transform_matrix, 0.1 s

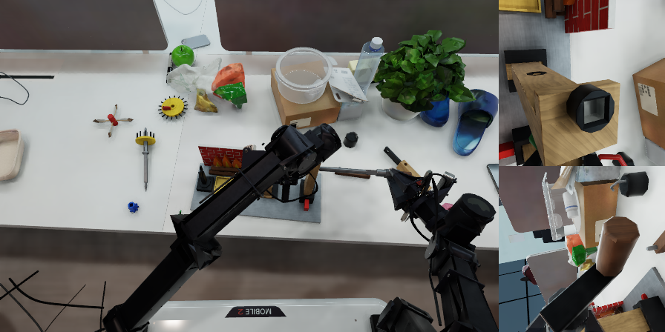R 318 -326 172, 89 40 -23, -26 2 -96, 22. L 360 -69 168, 46 11 -88, 89 -10 45, 21. Camera -20 -14 863, 48 3 -88, -2 -100 -4
right matrix: 0.379 -0.263 0.887 0.318 -0.917 0.021 0.398 -0.326 -0.123 -0.965 -0.233 0.172; gripper: 0.022
left matrix: 0.040 0.886 0.461 0.360 0.988 -0.103 0.112 -0.069 0.147 0.451 -0.880 0.168; gripper: 0.021

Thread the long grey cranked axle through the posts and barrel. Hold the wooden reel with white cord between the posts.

right matrix: 0.373 -0.257 0.892 0.318 -0.920 0.021 0.391 -0.320 -0.119 -0.966 -0.228 0.172; gripper: 0.001
left matrix: 0.040 0.886 0.461 0.360 0.988 -0.104 0.112 -0.069 0.147 0.451 -0.880 0.168; gripper: 0.019
